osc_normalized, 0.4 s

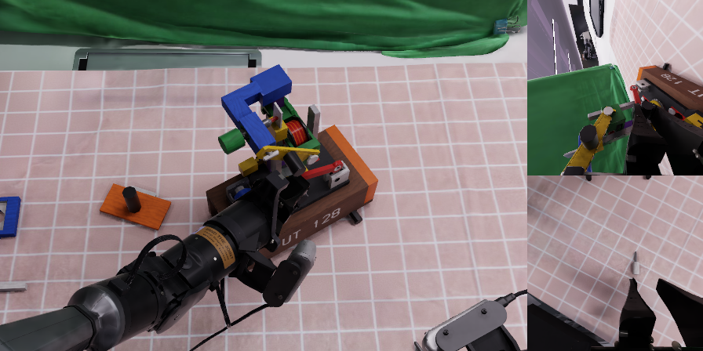R 194 -203 66, 34 20 -92, 52 -86 1, 39. L 382 -12 147, 69 -63 -36, -20 31 -93, 15. Camera -1 14 861, 49 1 -87, 3 -100 0

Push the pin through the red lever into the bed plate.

[0.001, 0.004, -0.003, 0.000, 0.000, 0.000, 0.22, 0.000, 0.000, 0.000, 0.000, 0.000, 0.000, 1.00]
